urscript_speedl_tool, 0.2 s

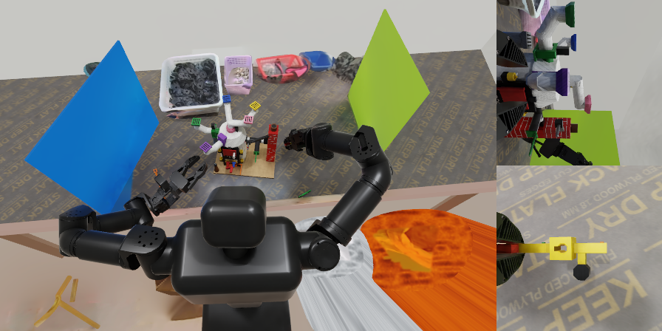R 178 1120 748, -27 88 39, 31 46 -83, 10. L -207 993 580, 67 -13 73, 74 -1 -68, 40. Camera 1178, -1 87 49, 100 1 0

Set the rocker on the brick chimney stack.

speedl(in_tool([-0.037, 0.045, -0.104, -0.01, -0.67, 0.24]), a=5) # right
rq_move(255) # right
speedl(in_tool([-0.002, 0.095, -0.015, -0.62, 0.10, -0.10]), a=5) # left
rq_move(144) # left
